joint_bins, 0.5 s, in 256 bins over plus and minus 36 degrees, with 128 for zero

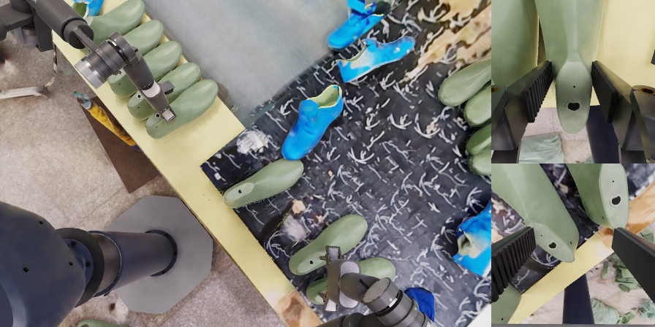R joints -52 69 94 -103 26 145 49, 453 -410 125, -5 3 -100, -71 -70 2, 75. L joints -144 -73 165 -111 -59 100 -86, 414 180 84, -1 -6 -100, 0 -100 6, 40. Camera 366 -218 1060, 13 15 -98, 76 -64 0

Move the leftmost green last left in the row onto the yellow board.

128 128 128 128 128 128 128 255 140 127 128 131 141 127 133 0
